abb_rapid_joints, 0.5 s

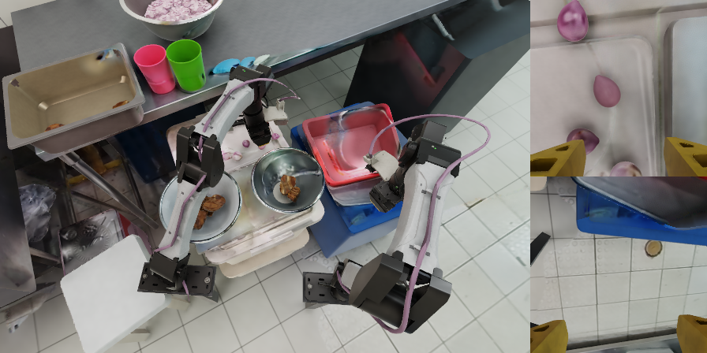R joints -22 73 70 -77 4 -58, 211 -330 182, 15 -13 -98, 56 -80 19, 60. L joints -22 143 141 -85 7 44, 443 24 87, 0 -13 -99, -92 -39 6, 44. Camera -100 -28 840, 46 3 -88, 6 -100 0
T_ROB_R: MoveAbsJ [-22.3,72.7,70.5,-76.9,3.8,-58.0], vmax, fine, tool0;
T_ROB_R: g_MoveTo 60.3;
T_ROB_L: MoveAbsJ [-22.4,142.9,140.9,-85.3,7.2,43.8], vmax, fine, tool0;
T_ROB_L: g_MoveTo 43.9;

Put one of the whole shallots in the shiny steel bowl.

T_ROB_R: g_MoveTo 59.8;
T_ROB_L: MoveAbsJ [-22.2,142.9,142.3,-84.5,4.9,42.6], vmax, fine, tool0;
T_ROB_L: g_MoveTo 44.2;
